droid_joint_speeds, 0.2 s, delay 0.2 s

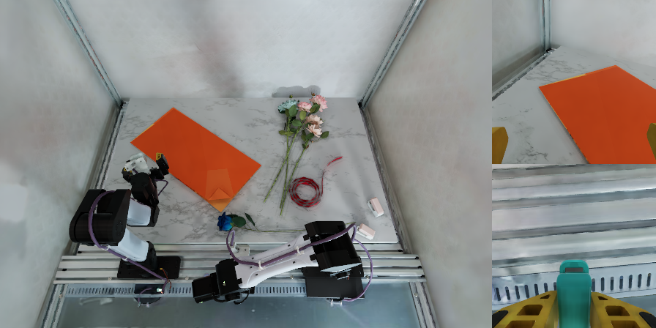R joints 104 107 75 -65 9 107, -43 5 66, 17 -7 -98, -7 -100 6, 19. L joints 1 90 10 70 -18 -10, 353 353 124, 94 30 -16, 32 -94 13, 93. Camera -162 -8 967, 51 -1 -86, -1 -100 1

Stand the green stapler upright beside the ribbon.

[-0.26, -0.21, -0.21, 0.05, -0.01, -0.21, 1.00, 0.00, 0.00, 0.00, 0.00, 0.00, 0.00, 0.00]
